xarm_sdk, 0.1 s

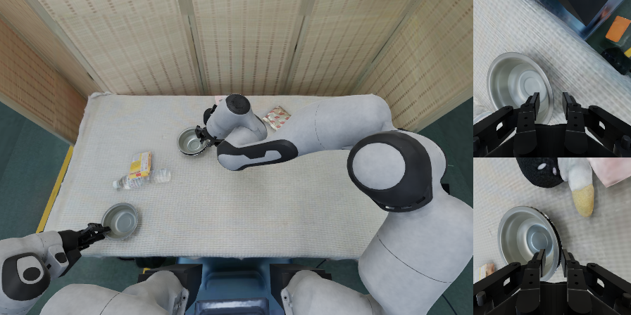R 544 114 76, 12 40 -91, -28 -87 -41, 23. L 192 470 53, 28 -33 -90, -58 69 -43, 32. Camera 133 -14 863, 40 1 -92, 0 -100 -1
right.set_servo_cartesian([544.0, 114.1, 75.8, -155.5, 0.6, -17.5])
right.set_gripper_position(231)
left.set_servo_cartesian([191.7, 469.6, 53.3, -154.7, -0.1, -139.8])
left.set_gripper_position(321)

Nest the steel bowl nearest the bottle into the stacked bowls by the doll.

right.set_servo_cartesian([545.5, 109.4, 87.7, -155.5, 0.5, -17.7])
right.set_gripper_position(230)
left.set_servo_cartesian([191.6, 469.7, 51.2, -155.0, 0.1, -139.9])
left.set_gripper_position(0)
